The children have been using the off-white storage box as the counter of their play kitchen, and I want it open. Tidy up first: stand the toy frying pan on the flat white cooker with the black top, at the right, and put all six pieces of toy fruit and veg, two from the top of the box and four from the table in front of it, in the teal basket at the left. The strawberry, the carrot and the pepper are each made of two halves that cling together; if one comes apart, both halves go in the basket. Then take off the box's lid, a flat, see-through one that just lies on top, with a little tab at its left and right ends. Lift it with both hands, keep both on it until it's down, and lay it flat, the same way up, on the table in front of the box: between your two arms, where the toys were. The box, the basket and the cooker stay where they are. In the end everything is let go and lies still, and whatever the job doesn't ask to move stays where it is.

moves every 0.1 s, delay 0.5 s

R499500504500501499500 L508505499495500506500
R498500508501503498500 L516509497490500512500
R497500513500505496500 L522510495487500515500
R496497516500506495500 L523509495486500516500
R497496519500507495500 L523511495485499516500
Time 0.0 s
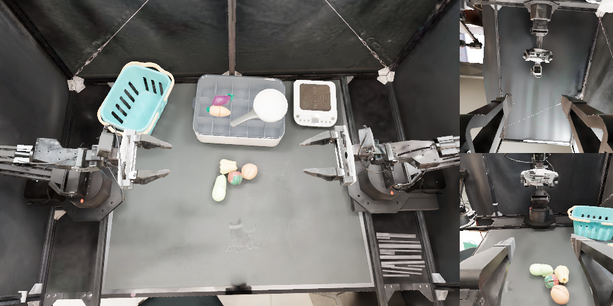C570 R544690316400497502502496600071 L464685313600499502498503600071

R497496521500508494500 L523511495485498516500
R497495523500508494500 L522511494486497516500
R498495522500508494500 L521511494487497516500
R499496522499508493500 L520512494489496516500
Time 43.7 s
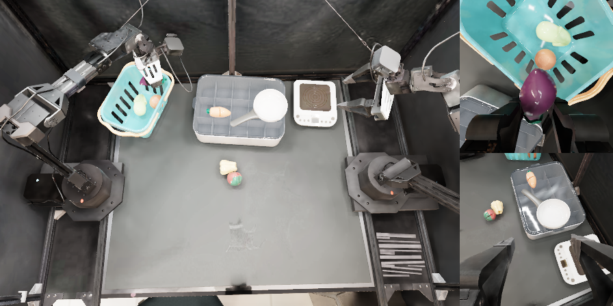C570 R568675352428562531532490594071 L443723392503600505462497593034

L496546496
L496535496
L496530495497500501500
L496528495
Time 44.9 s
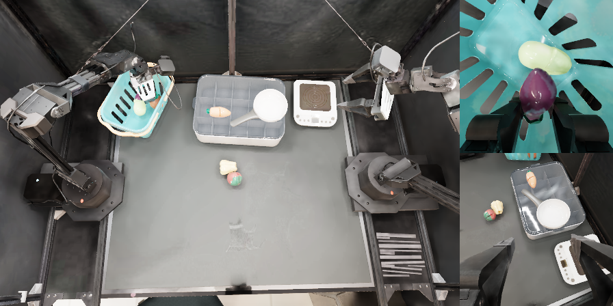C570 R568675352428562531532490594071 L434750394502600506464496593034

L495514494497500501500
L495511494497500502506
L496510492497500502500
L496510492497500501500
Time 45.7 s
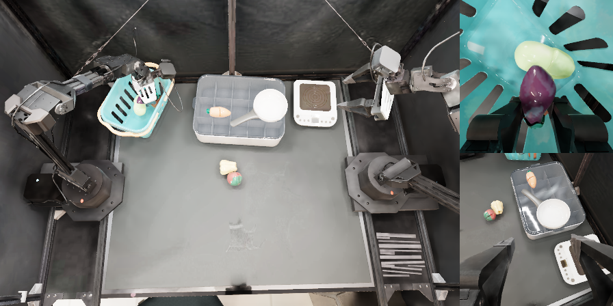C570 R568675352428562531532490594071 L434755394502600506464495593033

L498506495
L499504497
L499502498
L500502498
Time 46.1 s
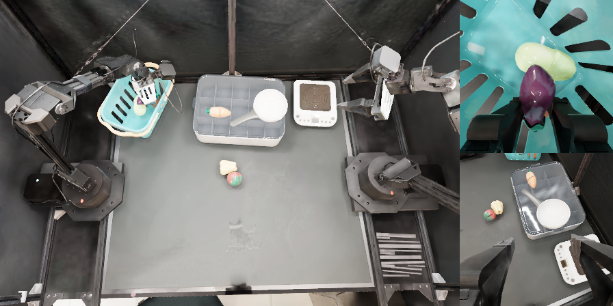C570 R568675352428562531532490594071 L433755394502600505464496593033

L499502498
L499502498
L499502498
L499502498
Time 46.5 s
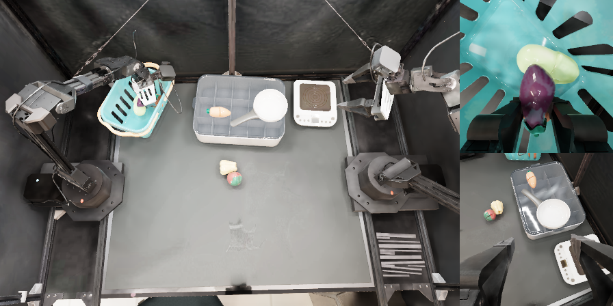C570 R568675352428562531532490594071 L433756393502600504464497593033

L500502498
L499502498
L499502498
L499502498
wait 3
L500501500500500501514
L500501500500500501512
L500499500500500500506
L500497502
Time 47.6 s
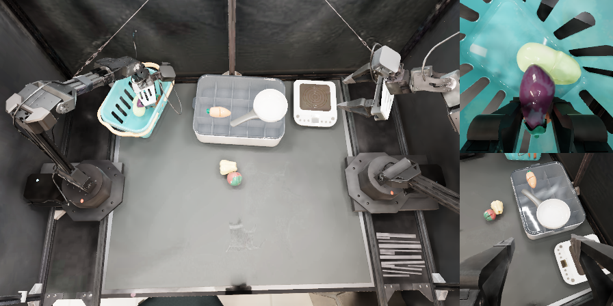C570 R568675352428562531532490594071 L433757393502600504464497593033

L500497501
L500497501
L501483501
L501470501
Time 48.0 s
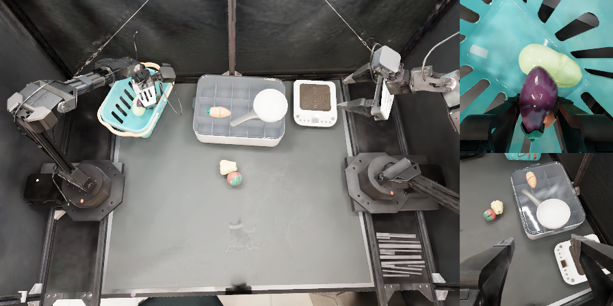C570 R568675352428562531532490594071 L433758392501600503464498593045

L502451503
L503441504
L503434504502502498500
L502433504502504498500
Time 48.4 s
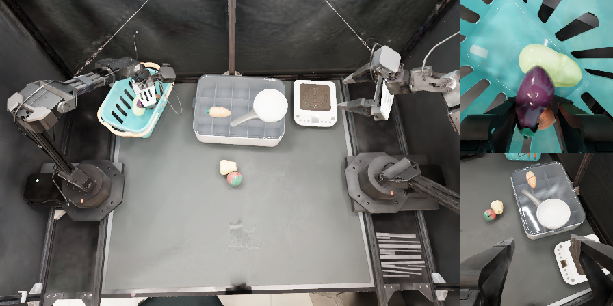C570 R568675352428562531532490594071 L432758392501600502464498593045

L515439499502508496500
L528446494503511495500
L538466489502512495507
L543481487502512495507
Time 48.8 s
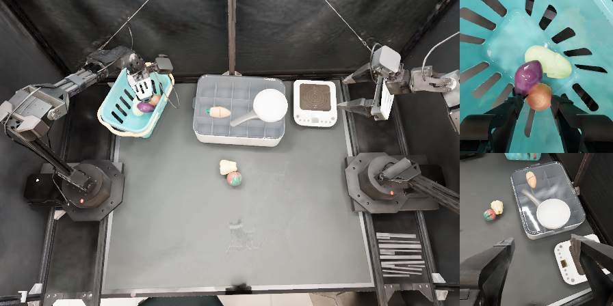C570 R568675352428562531532490594071 L432743391500600501464499593045

L543491487502510495500
L542496488501509496500
L543500488501508496500
L544500489501508496500
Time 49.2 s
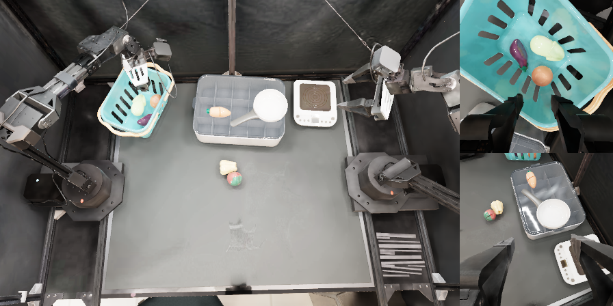C570 R568675352428562531532490594071 L437725390504600502472499596046

L544501488501508496506
L544501488501508496506
L544501487501509495500
L544501487501508495500
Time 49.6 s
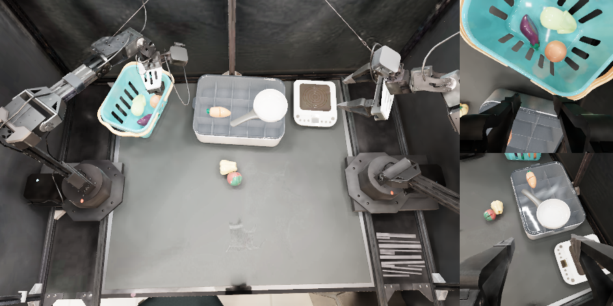C570 R568675352428562531532490594071 L451722384508600503484499599051

L544503487501508496500
L541503489501507496500
L531501492501505497500
L526500494501504497505
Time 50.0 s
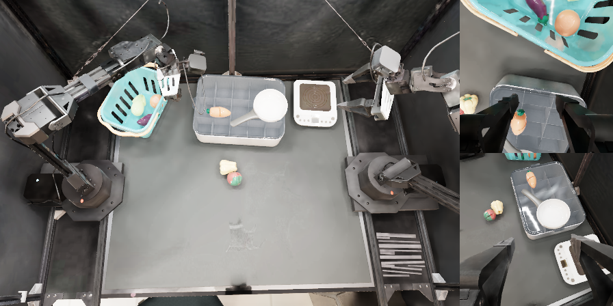C570 R568675352428562531532490594071 L465723380512599502494498600056

L523500495501503497505
L523500494501503497500
L521500494500503497500
L518498496501502497500
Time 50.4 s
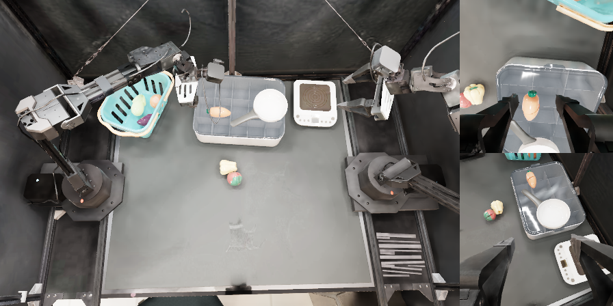C570 R568675352428562531532490594071 L478724375515599501503498600057

L515498497
L514498498501502498500
L514498498
L514498497
